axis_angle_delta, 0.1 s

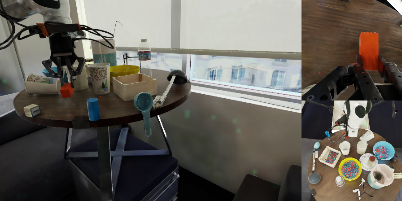R 381 -21 67, -22 -29 -93, -73 68 -3, 28. Camera 55 -603 234, 76 54 -36, 57 -82 -3

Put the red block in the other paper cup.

position: 2.6 -0.3 5.1; rotation: 0.77 -0.59 -0.24 12.8; gripper: 0.1
